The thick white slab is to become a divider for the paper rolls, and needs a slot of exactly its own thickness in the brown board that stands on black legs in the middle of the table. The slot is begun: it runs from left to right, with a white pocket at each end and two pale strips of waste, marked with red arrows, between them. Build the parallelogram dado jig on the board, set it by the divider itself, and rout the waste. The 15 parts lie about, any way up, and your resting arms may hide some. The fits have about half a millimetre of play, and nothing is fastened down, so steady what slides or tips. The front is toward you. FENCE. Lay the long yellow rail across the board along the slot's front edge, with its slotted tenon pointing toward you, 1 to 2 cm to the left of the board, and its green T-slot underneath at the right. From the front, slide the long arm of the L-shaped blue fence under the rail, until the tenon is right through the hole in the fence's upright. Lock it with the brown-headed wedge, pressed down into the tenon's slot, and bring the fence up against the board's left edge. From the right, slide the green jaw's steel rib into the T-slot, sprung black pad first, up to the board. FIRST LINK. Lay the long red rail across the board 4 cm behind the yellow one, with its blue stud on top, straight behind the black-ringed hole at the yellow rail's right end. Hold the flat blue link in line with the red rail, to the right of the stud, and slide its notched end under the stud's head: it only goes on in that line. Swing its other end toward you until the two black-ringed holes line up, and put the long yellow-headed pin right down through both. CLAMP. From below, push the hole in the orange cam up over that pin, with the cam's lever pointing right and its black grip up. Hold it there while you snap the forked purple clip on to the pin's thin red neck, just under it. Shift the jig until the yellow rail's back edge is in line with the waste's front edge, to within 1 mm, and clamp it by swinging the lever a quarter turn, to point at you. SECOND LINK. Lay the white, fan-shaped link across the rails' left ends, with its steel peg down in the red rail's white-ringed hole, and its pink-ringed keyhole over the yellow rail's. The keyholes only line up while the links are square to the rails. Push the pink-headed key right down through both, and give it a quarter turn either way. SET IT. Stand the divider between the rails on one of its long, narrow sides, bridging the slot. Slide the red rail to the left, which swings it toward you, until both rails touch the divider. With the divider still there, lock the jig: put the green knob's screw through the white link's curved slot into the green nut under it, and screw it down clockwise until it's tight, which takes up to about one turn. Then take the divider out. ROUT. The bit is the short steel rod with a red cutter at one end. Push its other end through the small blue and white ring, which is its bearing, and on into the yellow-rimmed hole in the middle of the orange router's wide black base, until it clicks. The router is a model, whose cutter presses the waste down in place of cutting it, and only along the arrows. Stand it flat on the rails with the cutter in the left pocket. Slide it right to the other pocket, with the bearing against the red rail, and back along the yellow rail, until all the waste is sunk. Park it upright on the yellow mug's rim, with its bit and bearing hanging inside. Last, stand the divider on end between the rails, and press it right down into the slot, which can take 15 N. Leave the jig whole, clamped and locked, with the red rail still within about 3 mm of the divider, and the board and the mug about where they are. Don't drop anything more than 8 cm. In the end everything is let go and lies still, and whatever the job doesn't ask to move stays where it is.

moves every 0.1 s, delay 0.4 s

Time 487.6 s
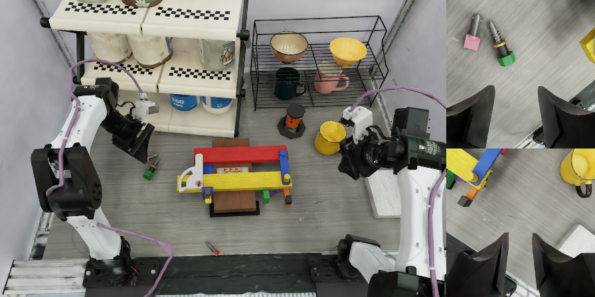C558 R575684351462574556581497559028 L436711372547588509571469437053

L487519526553500475500
L505520526540499481500
L518520527528499486500
L520511523517500490500
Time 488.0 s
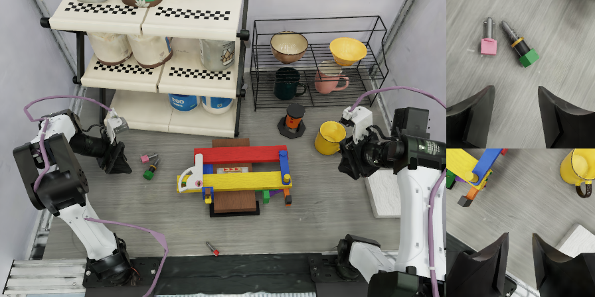C558 R575684351462574556581497559028 L424723372574563524549473417053

L517503517511500491500
L511496513506499490500
L510496506503499489500
L511497502501499488500
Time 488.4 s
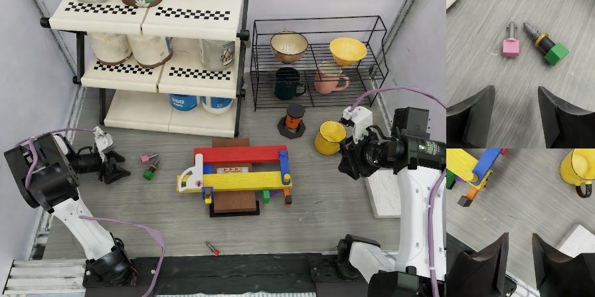C558 R575684351462574556581497559028 L422731376580544541548497412053

L511498500500499488500
L511498500499499489500
L509498499499499491500
L507496499500500494500
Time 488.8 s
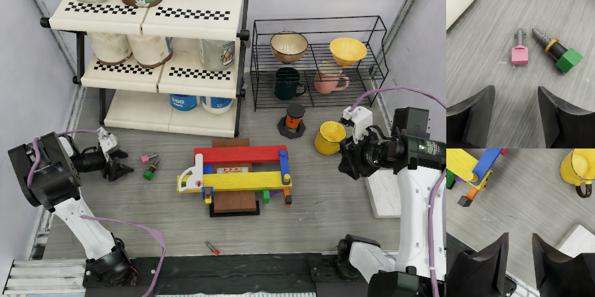C558 R575684351462574556581497559028 L423732380580542544547504412053

L504496500501500497500
L502498500
hold
hold
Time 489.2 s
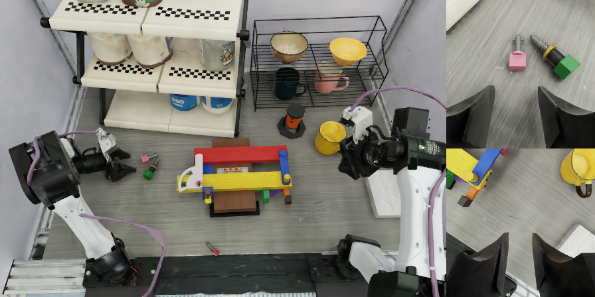C558 R575684351462574556581497559028 L425732380582536545548500412053

hold
hold
hold
L505505503500501500493
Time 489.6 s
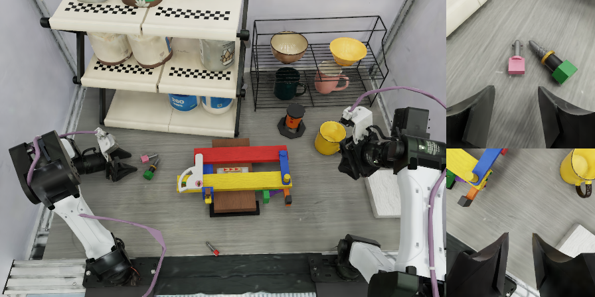C558 R575684351462574556581497559028 L426731380583533545548499412053

L510508506500501500493
L511509506500501500495
L510508507
L506506509
L505505509
L504503508
L504503507
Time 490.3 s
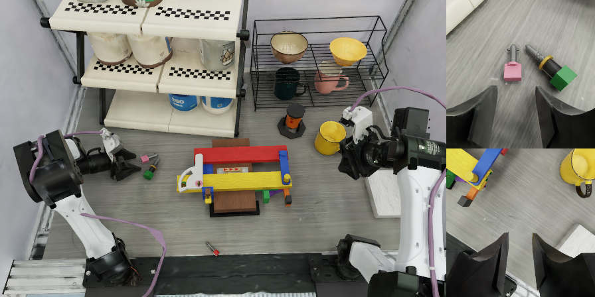C558 R575684351462574556581497559028 L429733380584533543546499411046

L504503508
L505503507
L504502507
L501501506
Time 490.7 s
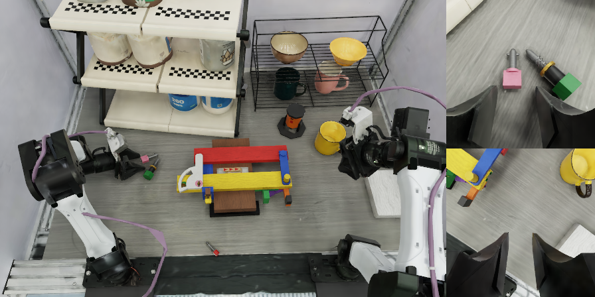C558 R575684351462574556581497559028 L432734382584533543547498411046

L498500506
L497500504
L497500503
L497500502
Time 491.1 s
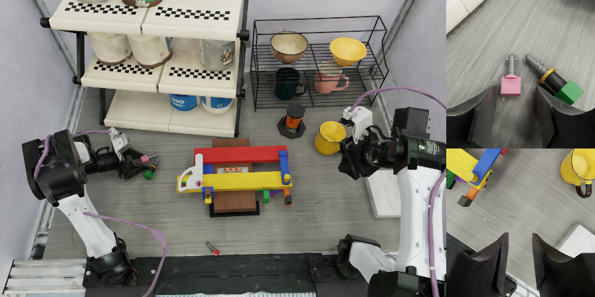C558 R575684351462574556581497559028 L434735383584532543546498411046

L497500502
L497500502
L498500502
L498500502
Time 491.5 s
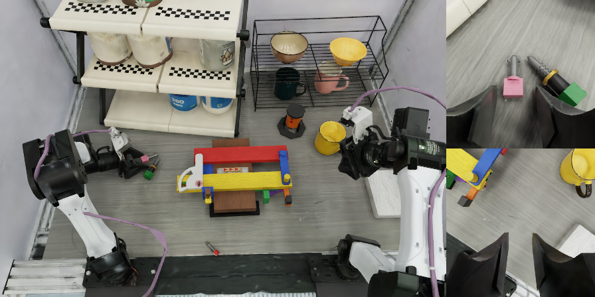C558 R575684351462574556581497559028 L434735383584532544547498412046

L498500501
L498501501
hold
hold
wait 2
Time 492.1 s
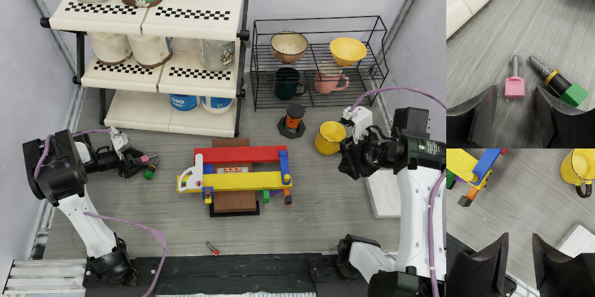C558 R575684351462574556581497559028 L434735384584532544547498412046

hold
L499500500500500500460
L499500500500500500460
L499500500500500500466
L500500500500500500479
L500500500500500500479
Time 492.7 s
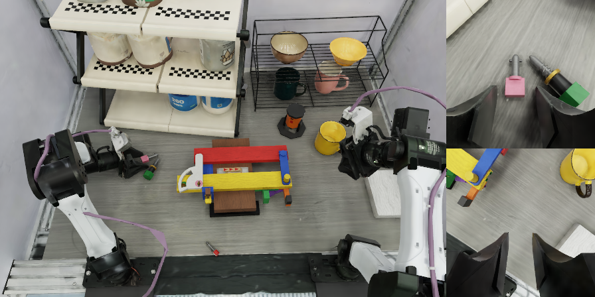C558 R575684351462574556581497559028 L434735384584533544547498412040

L500500500500500500479
hold
hold
hold
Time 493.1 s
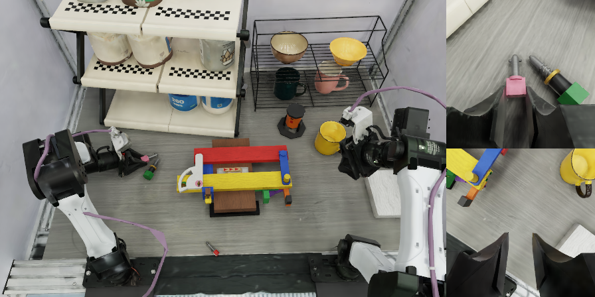C558 R575684351462574556581497559028 L434735384584533544547498412022

hold
L495491499501500501490
L489482498502500502490
L486466496503501503490
L483451495504502505490
L503438495498508510490
L525433491490514514490
L545433481482517519490
L558435469477519522490
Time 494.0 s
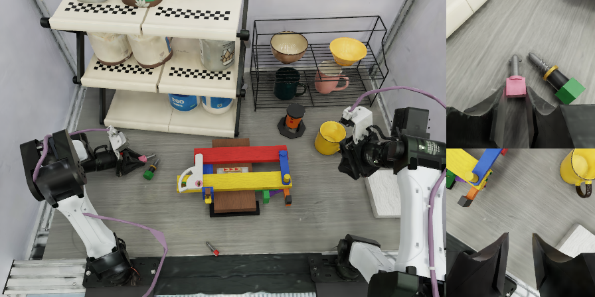C558 R575684351462574556581497559028 L431732383583535544547499412022

L555443450476516526490
L548448438476512530490
L539466427478510537490
L533479423480510542490
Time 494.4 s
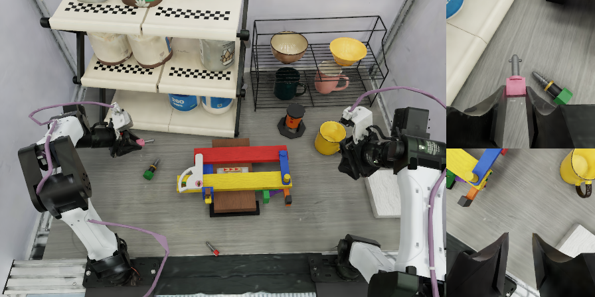C558 R575684351462574556581497559028 L437712386581549532533506406022

L522499431485507544490
L511512442490505544490
L507513459497501543490
L509510471502499542490
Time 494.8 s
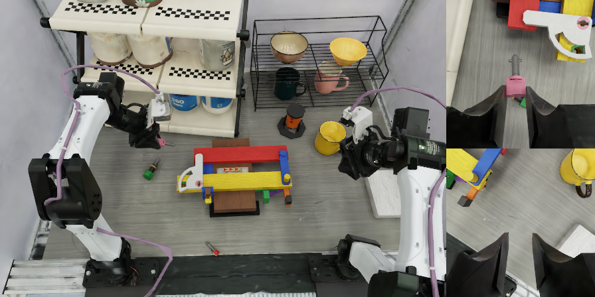C558 R575684351462574556581497559028 L457696372567574507512498401022

L514508481503496537490
L517508492502493533490
L515507501503491526490
L511506501503491521490
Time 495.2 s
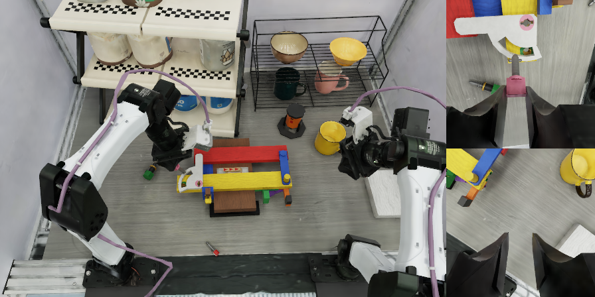C558 R575684351462574556581497559028 L468698354532594492499492400022

L506502499503493516490
L505499498502494513490
L506500498501496511490
L506501499501496511490
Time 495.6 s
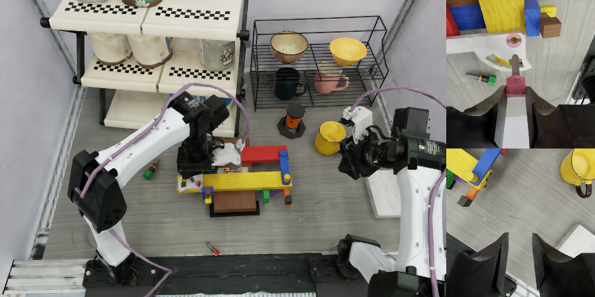C558 R575684351462574556581497559028 L476701351503600494500494400022

L506503498500497511490
L506502498500497510490
L503501498500498508490
L499499498500498506490
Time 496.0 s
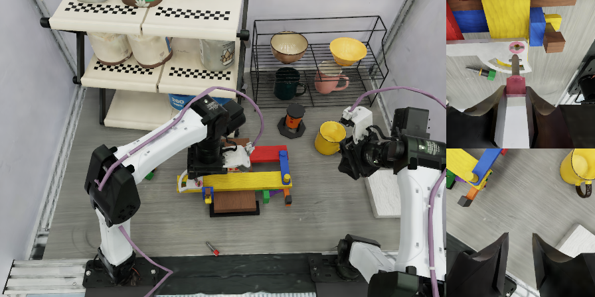C558 R575684351462574556581497559028 L480702351493600496504496400022

L496498498500498505490
L496498498500498504490
L497498498500499503490
L497499498500499503490
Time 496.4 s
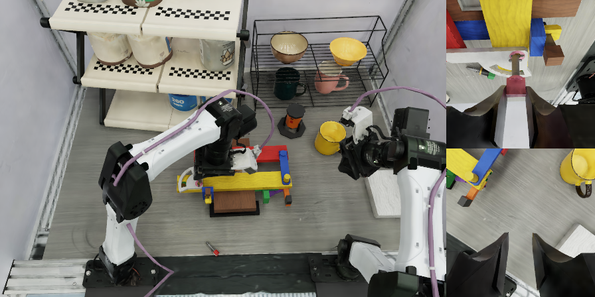C558 R575684351462574556581497559028 L483703351487599496505496400022

L498499499
hold
hold
hold
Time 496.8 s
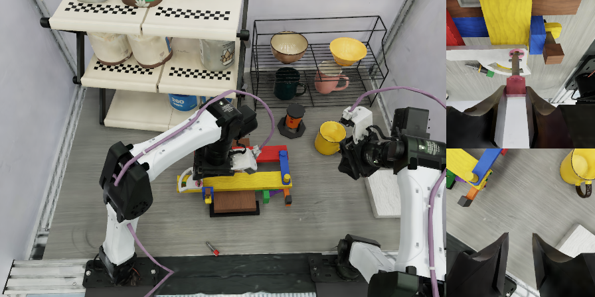C558 R575684351462574556581497559028 L482703351485599496506497400022

hold
hold
hold
L501502499500501501490
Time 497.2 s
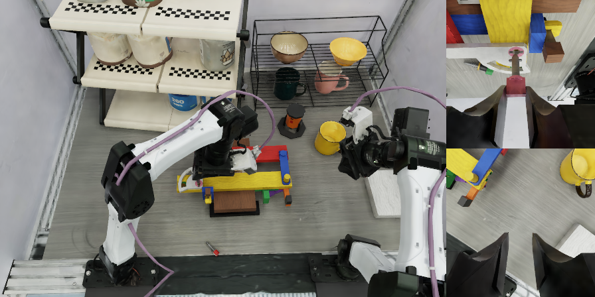C558 R575684351462574556581497559028 L482703351483598496507497400022

L501504498500501502490
L501506499
L501508499499501503490
L499508500
L499509500
L499507500
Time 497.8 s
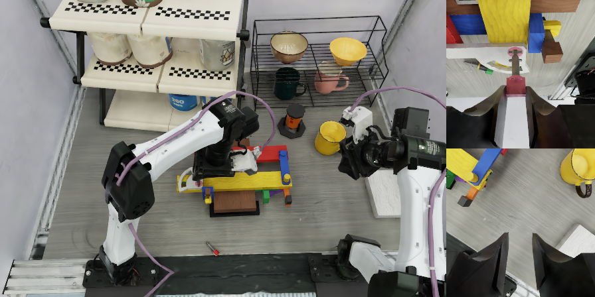C558 R575684351462574556581497559028 L482703351482598496506497400022

L499505500
L499505500
L499505500
L499505500
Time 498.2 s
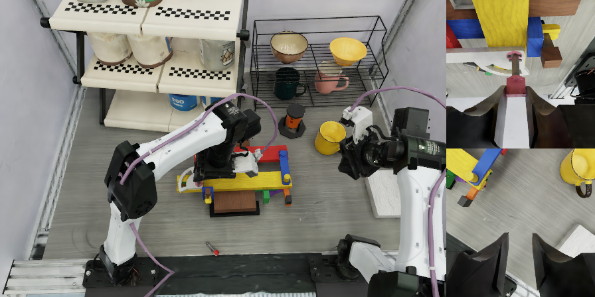C558 R575684351462574556581497559028 L482704350481598495505496400022

L499505500
L499505500
L499505500
L500504500
L500502500
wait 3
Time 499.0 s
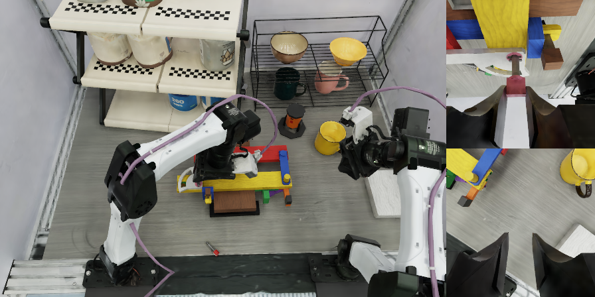C558 R575684351462574556581497559028 L482705350480598495505496400022

L500500500500500499490
L500501500501500498490
L500504500
L500506500
L500502501
L501502500
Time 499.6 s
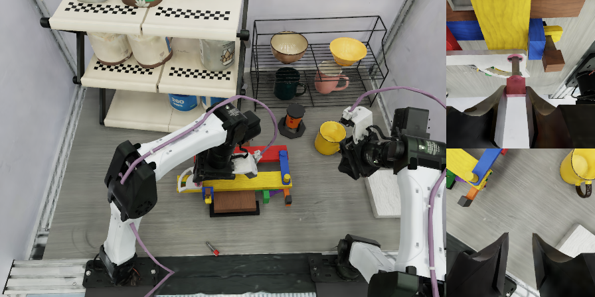C558 R575684351462574556581497559028 L482706351479598495505496400022

L501501500
L501501500
hold
L500496500
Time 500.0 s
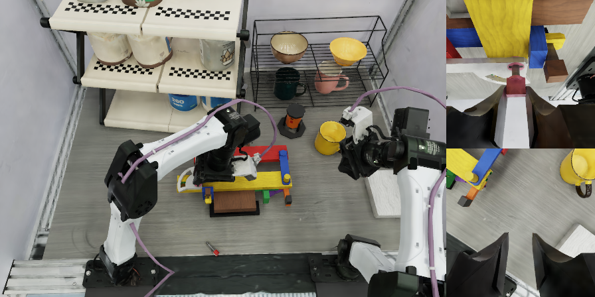C558 R575684351462574556581497559028 L482709351479598495505496400022

L500495500
L500494500
L500494500
L501494500
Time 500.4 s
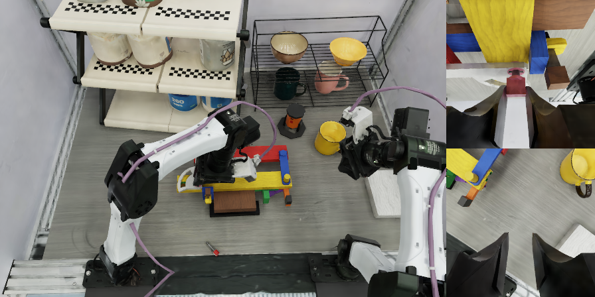C558 R575684351462574556581497559028 L482711351479598495505496400022

L501495499
L501496499
hold
hold
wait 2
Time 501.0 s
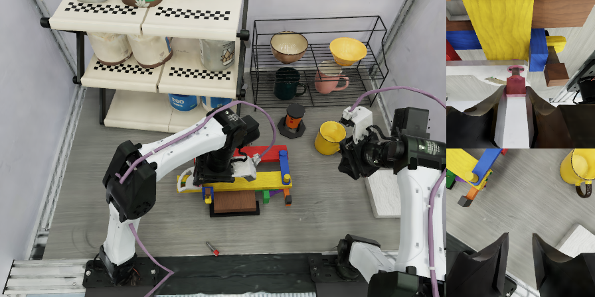C558 R575684351462574556581497559028 L482709350480598496505497400022

L501504500
L501507500
L501507500
L500509500
L501509500
L501511500
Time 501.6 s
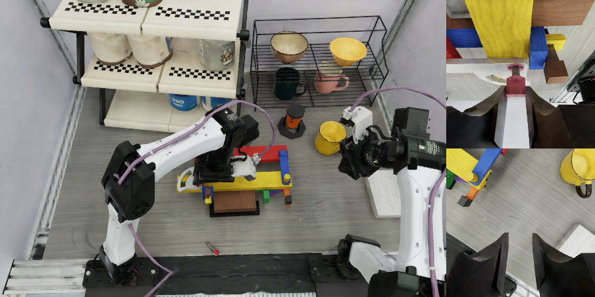C558 R575684351462574556581497559028 L482709350481598497505498400022

L501510500
L501508500
L501506500
L501504500
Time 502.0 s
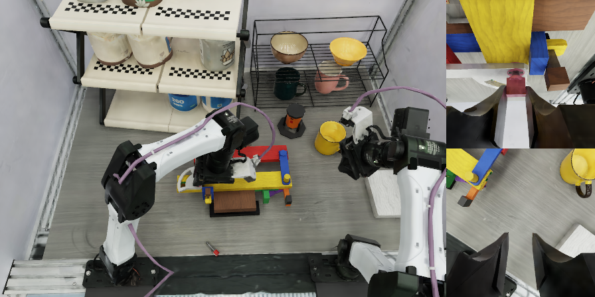C558 R575684351462574556581497559028 L482711350481598497505498400022

L501503499
L500503499
L500503499
L500503499
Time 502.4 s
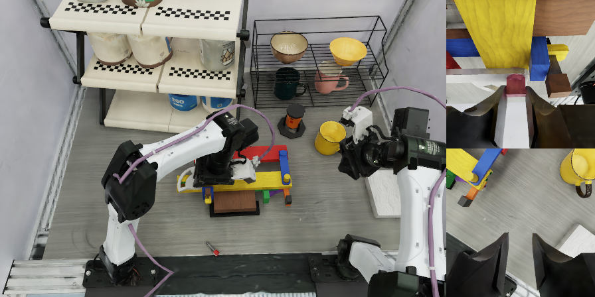C558 R575684351462574556581497559028 L482713350481598497505498400022

L500503499
L500502499
L500502499
L500502499
L500502499
L500502499
L501504500499487500490
L502505501499474499490
L503505502499461499490
L504505503499454499490
L503505503499451500490
L503505503499450500490
L502504503499450500490
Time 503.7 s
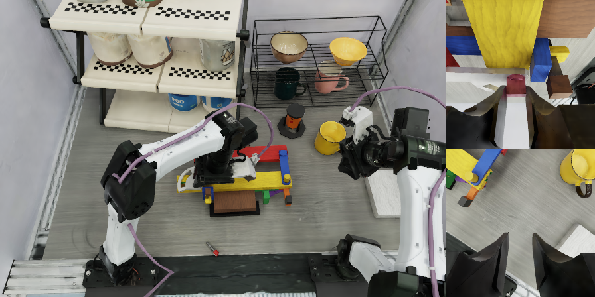C558 R575684351462574556581497559028 L482713351482598496515498401022

L503503504499449500490
L503499504500449500490
L502496504500449499490
L502494504501449499490
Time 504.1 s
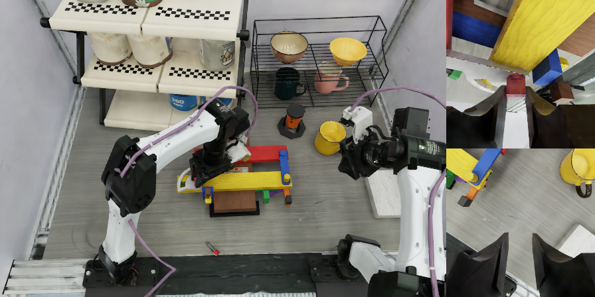C558 R575684351462574556581497559028 L481713351488599489555497416022

L501493503501450498490
L500499502500450501490
L500506502498450502490
L501506503498463503490
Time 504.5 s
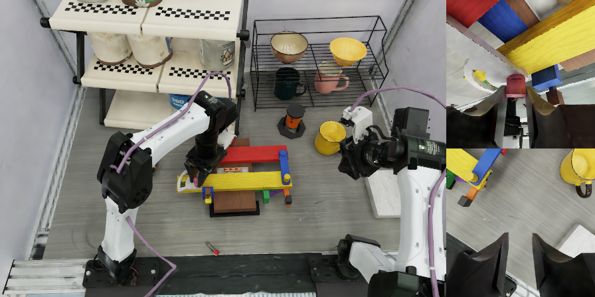C558 R575684351462574556581497559028 L481713352495599483586496449021

L501505502499476503490
L501505501499488503490
L500505502500493503490
L500505502500495502490
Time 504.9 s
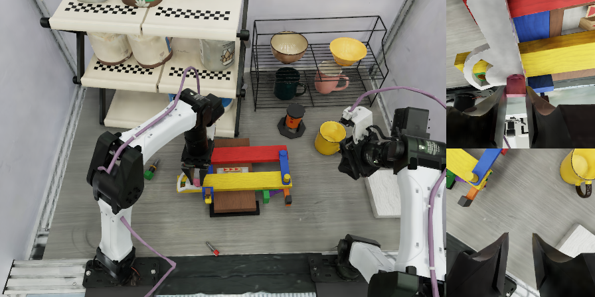C558 R575684351462574556581497559028 L480713352504598482600495492021

L500504502500496502490
L500505502501497502490
L500505502501497502490
L500504502501498502490
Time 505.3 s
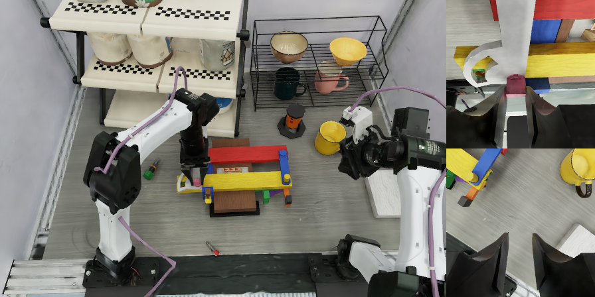C558 R575684351462574556581497559028 L480713352505598481600496506021

L500504502
L500504502
L500504502
L500504502
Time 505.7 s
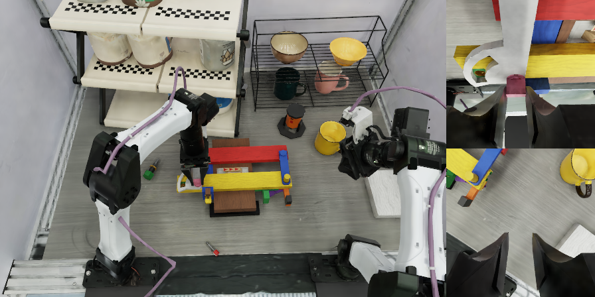C558 R575684351462574556581497559028 L480713352505598481600496507021

L500503501500499501514
L500501500500500500514
L499501500500500500513
L499498501
L499497502
L499497502
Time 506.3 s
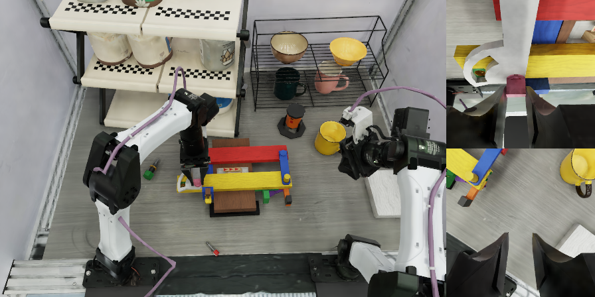C558 R575684351462574556581497559028 L480713352505598481600496508027

L499497502
L499497502
L499497502
L499497502
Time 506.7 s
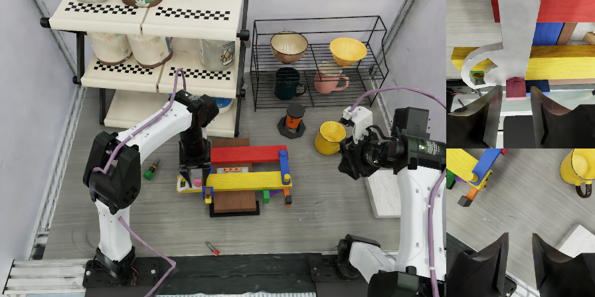C558 R575684351462574556581497559028 L480714351506598481600496508034

L499497503
L500497503
L500497503
L500497502
L499498502
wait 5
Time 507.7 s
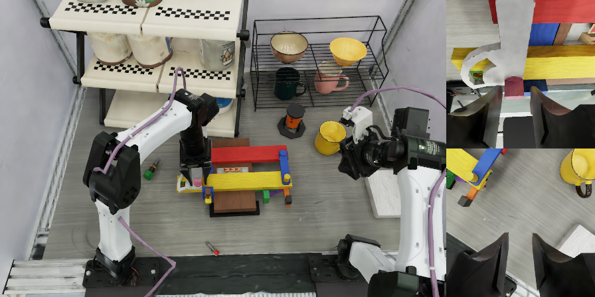C558 R575684351462574556581497559028 L481713352506598482600495508034

hold
hold
hold
R517510504500506500540 L500497501
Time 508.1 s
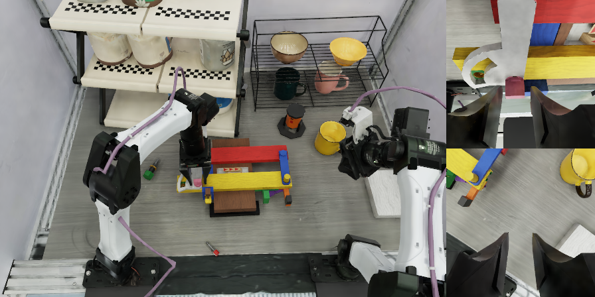C558 R575684351462574556581497559028 L480713352506598482600496508034

R534521508500511500540 L500494501
R557534508501518500540 L500491502
R567541506502520500537 L499490501
R571542498504520500532 L499488501
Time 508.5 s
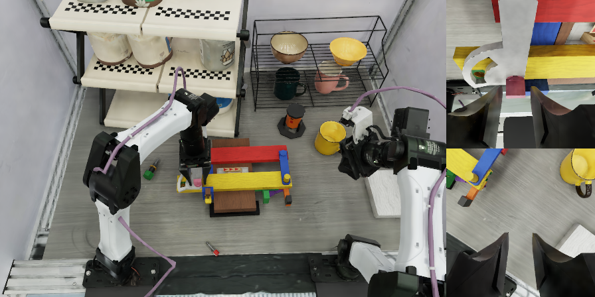C558 R575684351462574556581497559034 L480713352506598482600496508034

R570542493506519499517 L498488501
R567541482507519498500 L494478501501501499500
R564540475509518497500 L489471501503501497500
R553544479509515496500 L475453498512503489500
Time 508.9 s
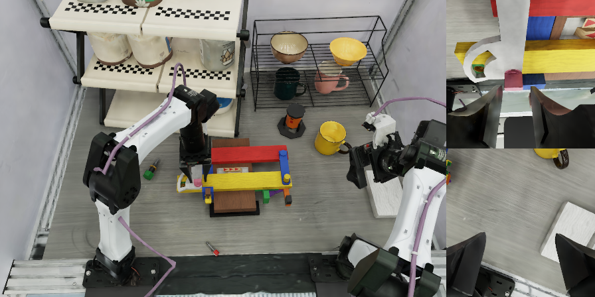C558 R593694351476575562593499537094 L481710353506598483600495507034

R543551487508511496500 L462435496521506482500
R523548504507504496500 L447434494528511478500
R513541517507499495500 L440446492529516477500
R509521518507498494500 L437475491528521483500
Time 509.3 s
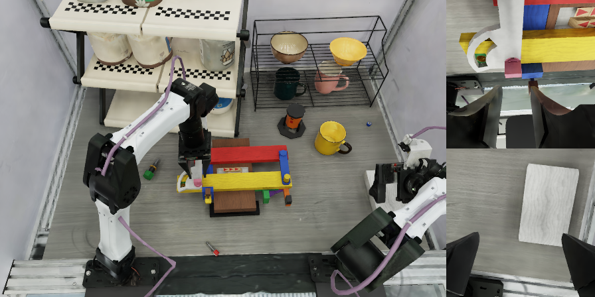C558 R615709343494574567600501508102 L480704354507599484600493506034

R507508516506498495500 L440496496529525487500
R505499511505499497500 L446506500534528492500
R501498507504499499500 L451505502540529495500
R497500505 L460502504542528500500
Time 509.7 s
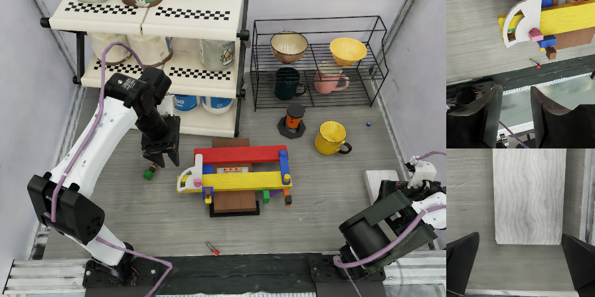C558 R621725341499573568600501500102 L462684351525596510597475496034

R495500504 L467501505542527504500
R494501503 L477500508537524507500
R494501502 L483500510532520508500
R496501501 L493499513523516505500
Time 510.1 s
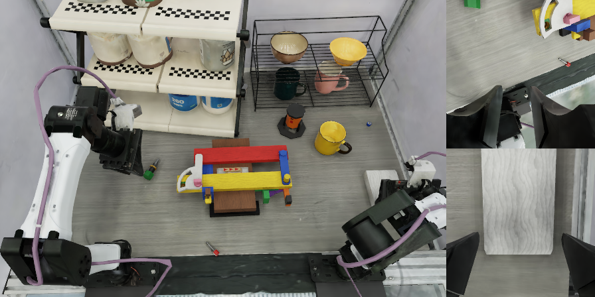C558 R624726343503571571600496500102 L441685346533589530593474474034

L499499514516511502500
L503499515510508500500
L504500513507505498500
L504500512506504497500
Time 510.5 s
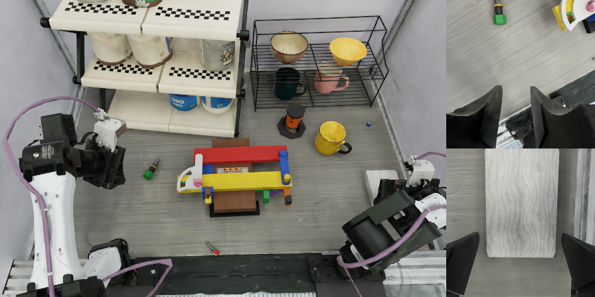C558 R623726344501570572600497501102 L432685343533580550588492454034

L504500511506503497500
L503500510505502497500
L501500508504501498500
L501498505
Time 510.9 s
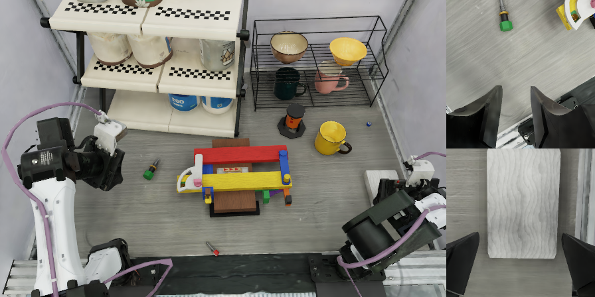C558 R623726344501569572600498501102 L431685344534578553585498448034

L500499502
hold
hold
L500501498
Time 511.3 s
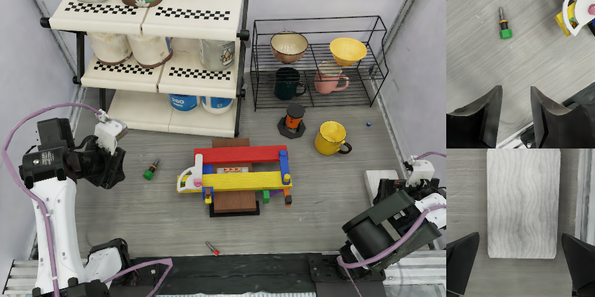C558 R623726344501569572600498501102 L432685346537575555584498446034

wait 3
R501508503
R502514506499501499500
R502515506
R505513508
R507512507499502498500
R505515505498502499500
